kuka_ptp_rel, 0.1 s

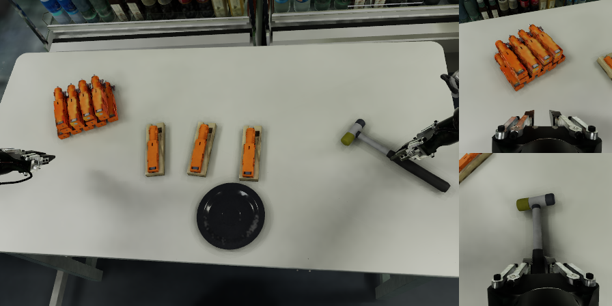R joints 19 43 -94 29 66 -9 -78, 546 -443 19, 3 51 -86, 73 -59 -33, 21. L joints -25 -12 77 -106 -98 36 -16, 516 350 92, 51 -14 -85, -26 -97 0, 26. Camera 154 -205 872, 42 15 -90, 6 -99 -13

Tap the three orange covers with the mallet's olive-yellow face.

R: PTP_REL {A1 4.55, A2 -4.42, A3 -0.08, A4 10.89, A5 -1.80, A6 -1.47, A7 6.92}
R: GRIP(4.4)
L: GRIP(25.7)
